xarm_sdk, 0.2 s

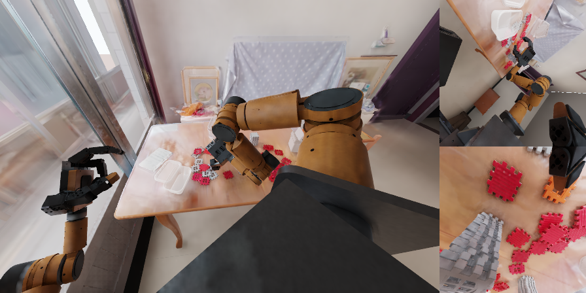R 574 -403 41, 15 -22 -96, -79 55 -25, 69, tips -94 -71 151, -117 -141 153, -93 -161 152, -38 -90 41, -19 -109 34. L 523 40 329, -39 -92 2, 92 -39 10, 69, tips -93 70 152, -117 143 154, -92 160 151, -37 91 42, -18 109 35. Base. Head -38 42. Camera 79 -39 686, 59 -46 -66, -61 -79 0
right.set_servo_cartesian([573.6, -403.0, 40.8, -165.6, -5.1, -126.2])
right.set_gripper_position(393)
right.move_thumb(-94.2, -71.2, 151.3)
right.move_index(-117.1, -141.1, 152.7)
right.move_middle(-92.9, -160.7, 151.8)
right.move_ring(-37.7, -90.5, 41.3)
right.move_little(-19.0, -108.9, 34.3)
left.set_servo_cartesian([523.0, 40.2, 328.9, 77.2, 84.4, -35.6])
left.set_gripper_position(389)
left.move_thumb(-93.5, 70.3, 152.1)
left.move_index(-117.2, 142.8, 154.0)
left.move_middle(-91.9, 160.1, 151.2)
left.move_ring(-37.4, 90.8, 41.5)
left.move_little(-18.4, 109.1, 34.9)
base.move(0.0, 0.0, 0.0)
head.move(-38.0, 42.0)

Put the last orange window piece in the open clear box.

right.set_servo_cartesian([569.8, -400.1, 42.2, -167.0, -4.1, -126.1])
right.set_gripper_position(387)
right.move_thumb(-94.2, -71.3, 151.3)
right.move_index(-117.4, -141.4, 152.6)
right.move_middle(-92.8, -160.4, 151.8)
right.move_ring(-37.7, -90.7, 42.1)
right.move_little(-19.0, -108.9, 34.4)
left.set_servo_cartesian([522.9, 40.1, 328.6, 77.1, 84.4, -35.7])
left.set_gripper_position(383)
left.move_thumb(-93.3, 70.4, 152.0)
left.move_index(-117.6, 143.2, 154.0)
left.move_middle(-92.0, 160.2, 151.0)
left.move_ring(-37.3, 90.9, 41.8)
left.move_little(-18.4, 109.2, 35.2)
head.move(-37.9, 42.0)
